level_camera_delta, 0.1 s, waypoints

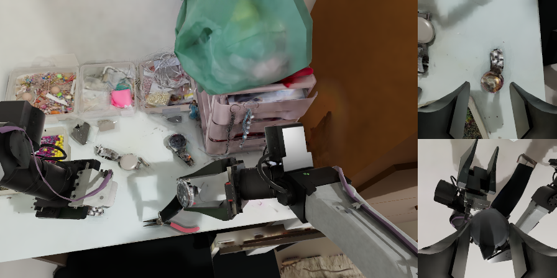R 7 506 165, -92 39 2, 16 42 -90, 49. L -212 593 176, 45 89 3, -9 8 -99, 53. Camera 673, 7 88 47, 100 -8 0

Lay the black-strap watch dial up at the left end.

R500500500500500500457 L556460493502473461499
